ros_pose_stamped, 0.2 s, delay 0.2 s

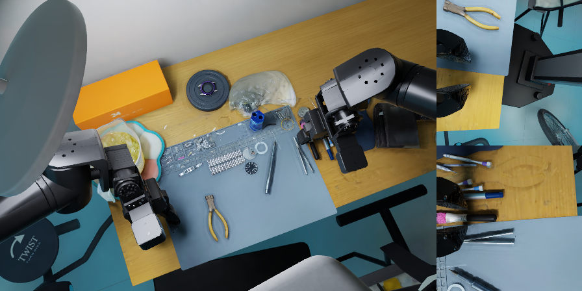R 424 -244 14, 0 0 -100, -9 100 0, 25. L 263 150 58, -43 -12 -89, -26 97 -1, 31. Camera 194 39 960, 26 -5 -96, -19 -98 0
right_pose: {position: {x: 0.4239, y: -0.2440, z: 0.0142}, orientation: {x: 0.047, y: -0.999, z: 0.000, w: 0.000}}
right_gripper: {position: 0.0247}
left_pose: {position: {x: 0.2625, y: 0.1498, z: 0.0577}, orientation: {x: 0.126, y: -0.964, z: 0.033, w: 0.230}}
left_gripper: {position: 0.0314}

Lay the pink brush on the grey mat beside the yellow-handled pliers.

right_pose: {position: {x: 0.4229, y: -0.2435, z: 0.0113}, orientation: {x: 0.047, y: -0.999, z: 0.000, w: 0.001}}
right_gripper: {position: 0.0000}
left_pose: {position: {x: 0.2624, y: 0.1496, z: 0.0578}, orientation: {x: 0.126, y: -0.964, z: 0.033, w: 0.231}}
left_gripper: {position: 0.0318}
